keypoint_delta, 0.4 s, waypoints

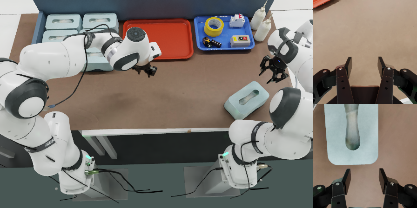R 537 1044 643, -22 97 -10, -56 -4 83, 52. L -61 1046 669, 4 99 13, 93 1 -37, 51. Camera 1175, 0 90 43, 100 0 0

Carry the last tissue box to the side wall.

R525511499514499492506505498 L499499498506499496498500500
